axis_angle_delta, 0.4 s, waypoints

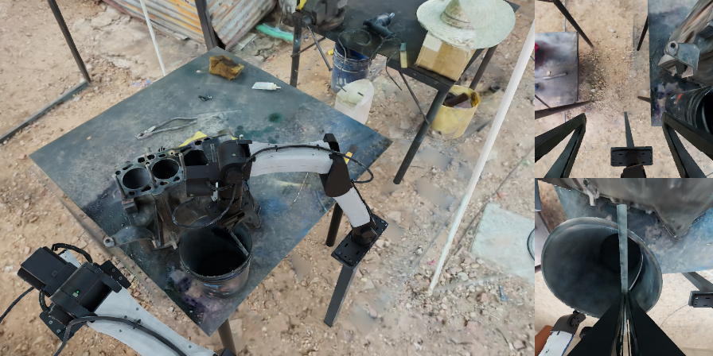R 242 12 210, 2 14 -99, -18 -97 -14, 6. L 281 352 308, 47 0 -88, 0 -100 0, 98. Camera -174 332 1052, 41 -47 -78, -75 -66 0

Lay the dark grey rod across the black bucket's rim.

right position: -0.4 -0.5 -1.5; rotation: -0.60 0.79 0.08 1.0; gripper: 0.0
left position: 0.0 0.0 0.0
